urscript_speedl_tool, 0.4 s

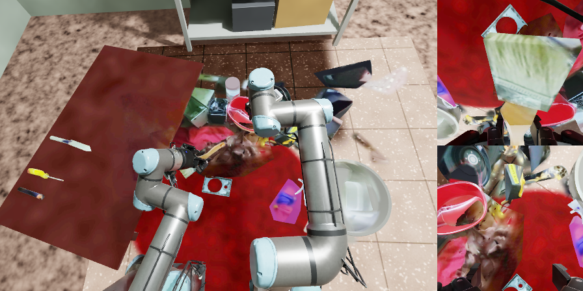R 93 869 460, 5 100 2, 55 -1 -84, 88. L -130 892 343, 47 81 34, -59 0 81, 36. Camera 1266, -7 91 40, 100 8 0

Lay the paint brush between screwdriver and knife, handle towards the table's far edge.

speedl(in_tool([0.042, 0.000, -0.011, 0.00, 0.00, 0.00]), a=5) # right
rq_move(0) # right
speedl(in_tool([0.148, 0.198, -0.127, -0.54, 0.04, -0.77]), a=5) # left
rq_move(254) # left
